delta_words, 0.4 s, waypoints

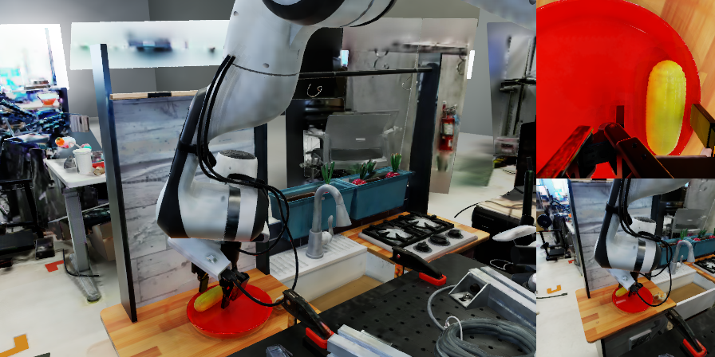R -119 492 757, -19 97 15, -79 -24 56, 62. Camera 517, 0 28 96, 100 0 0

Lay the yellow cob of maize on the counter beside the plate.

R left 3 away 1 tipleft 1 open 1
